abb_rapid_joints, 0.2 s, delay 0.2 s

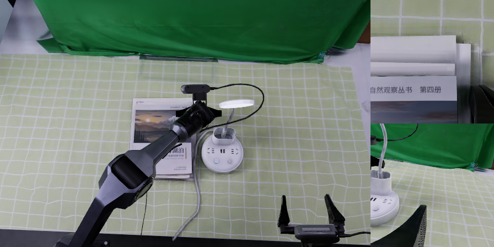R joints 3 0 0 2 13 -10, 185 -287 173, 98 5 -17, 8 -98 16, 100. L joints -39 140 -116 21 53 -53, 476 0 22, 43 1 -90, 8 -100 2, 0. Camera 54 17 949, 38 2 -93, 8 -100 1
T_ROB_R: MoveAbsJ [3.1,0.4,0.2,1.7,13.4,-10.1], vmax, fine, tool0;
T_ROB_R: g_MoveTo 99.8;
T_ROB_L: MoveAbsJ [-38.8,139.8,-116.3,21.0,53.4,-53.0], vmax, fine, tool0;
T_ROB_L: g_MoveTo 0.0;

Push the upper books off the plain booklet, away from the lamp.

T_ROB_L: MoveAbsJ [-39.2,140.0,-116.3,21.3,54.0,-53.6], vmax, fine, tool0;
